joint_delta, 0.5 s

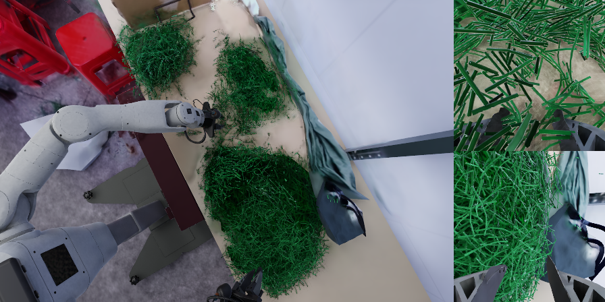R joints -16 5 17 -117 7 13 40, 481 -336 262, 73 18 -66, 67 1 75, 36. L joints 13 -60 22 -52 -101 24 2, 659 189 14, 57 -21 -80, -34 -94 1, 38. Camera 565 -10 1029, 4 7 -100, 86 -51 0

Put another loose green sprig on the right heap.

R500500500500500500500501 L487510497477497512512462
